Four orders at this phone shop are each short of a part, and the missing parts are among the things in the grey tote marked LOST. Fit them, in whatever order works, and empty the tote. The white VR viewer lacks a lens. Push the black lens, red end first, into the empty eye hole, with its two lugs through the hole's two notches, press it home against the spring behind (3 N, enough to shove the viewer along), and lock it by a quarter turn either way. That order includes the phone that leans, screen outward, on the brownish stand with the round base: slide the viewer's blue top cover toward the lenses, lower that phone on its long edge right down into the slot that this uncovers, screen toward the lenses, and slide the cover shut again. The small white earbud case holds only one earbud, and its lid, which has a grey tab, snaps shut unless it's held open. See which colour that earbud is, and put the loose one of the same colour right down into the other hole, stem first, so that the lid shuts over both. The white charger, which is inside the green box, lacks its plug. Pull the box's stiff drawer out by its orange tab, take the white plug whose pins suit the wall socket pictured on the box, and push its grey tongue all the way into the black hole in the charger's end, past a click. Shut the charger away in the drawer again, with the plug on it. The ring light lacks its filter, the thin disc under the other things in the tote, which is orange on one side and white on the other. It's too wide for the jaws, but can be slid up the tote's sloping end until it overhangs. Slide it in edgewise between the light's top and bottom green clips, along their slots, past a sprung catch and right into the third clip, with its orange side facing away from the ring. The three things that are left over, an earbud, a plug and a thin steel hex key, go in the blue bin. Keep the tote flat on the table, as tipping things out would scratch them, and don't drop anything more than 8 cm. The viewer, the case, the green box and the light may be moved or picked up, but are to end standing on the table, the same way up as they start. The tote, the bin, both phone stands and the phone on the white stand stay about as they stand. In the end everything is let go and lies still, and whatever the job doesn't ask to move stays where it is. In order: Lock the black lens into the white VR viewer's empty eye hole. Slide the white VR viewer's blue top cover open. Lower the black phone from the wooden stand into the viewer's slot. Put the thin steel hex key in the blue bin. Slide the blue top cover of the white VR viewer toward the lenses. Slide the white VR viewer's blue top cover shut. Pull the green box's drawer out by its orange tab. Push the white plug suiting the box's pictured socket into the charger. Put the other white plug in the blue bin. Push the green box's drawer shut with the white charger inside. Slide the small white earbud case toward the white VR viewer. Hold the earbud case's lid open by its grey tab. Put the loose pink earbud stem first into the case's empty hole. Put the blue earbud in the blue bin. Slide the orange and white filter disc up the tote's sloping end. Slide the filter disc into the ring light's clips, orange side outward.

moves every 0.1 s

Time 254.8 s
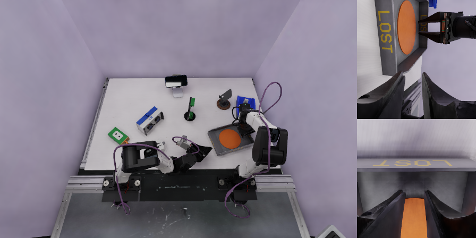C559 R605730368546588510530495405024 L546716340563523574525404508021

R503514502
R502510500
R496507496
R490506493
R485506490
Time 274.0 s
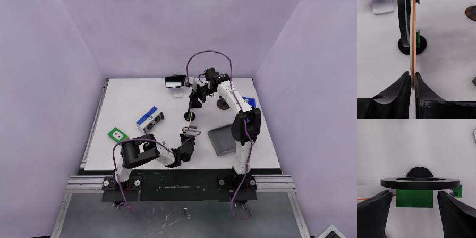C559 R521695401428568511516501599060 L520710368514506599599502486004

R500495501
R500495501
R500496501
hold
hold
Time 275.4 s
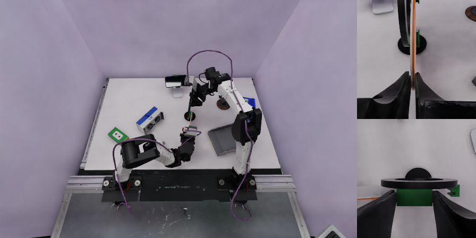C559 R521693402428568513517499599046 L520710368514506599599502486004

R499502499499500500483
R499502499499500500483
R499502499500500500483
R499502499 L500500502
L501500504
L501500507
L501500508
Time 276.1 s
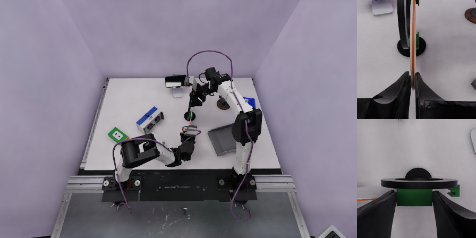C559 R521693401428568513517499599046 L520709369514505599599500486004

L501502508
L501504508
L501505508
L501507508
L501508505
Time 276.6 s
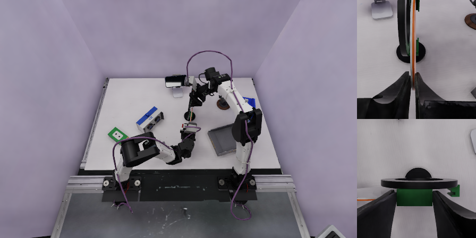C559 R521693401428568513517499599046 L521708372514505599599499486004

L501508502
L500507500
L500507500
L500507500
L500506500
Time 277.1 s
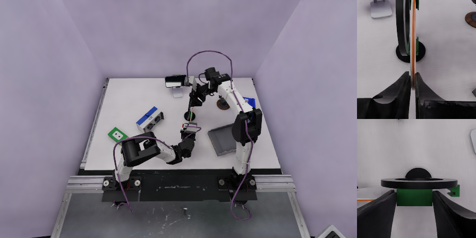C559 R521693401428568513517499599046 L521710372514505599599500486004

L500504500
hold
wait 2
L500499502
L500499504
L499498506500501500496
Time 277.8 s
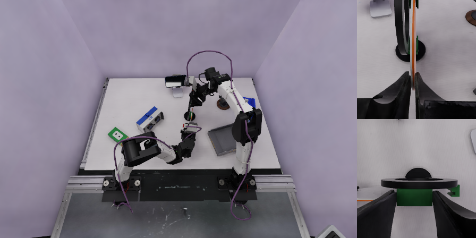C559 R521693401428568513517499599046 L521710373515506599599500485004

L499499507
L499499506
L500499505
L501499504
L501499504
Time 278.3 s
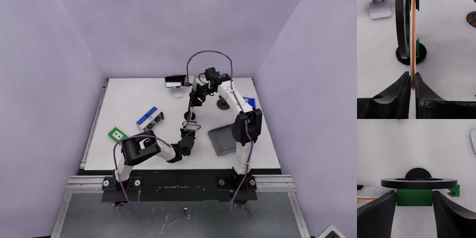C559 R521693401428568513517499599046 L521710375515506599599500485004

L501499504
L501500504
L501500504
L500500504
L500500505
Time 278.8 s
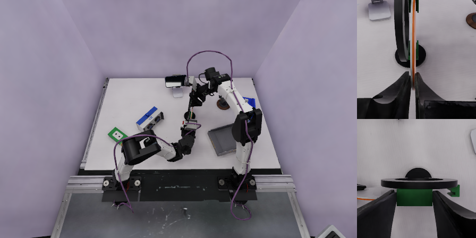C559 R521693401428568513517499599046 L521710376515506599599500485004

L500500505
L500501504
L500501502
hold
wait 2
L499499502
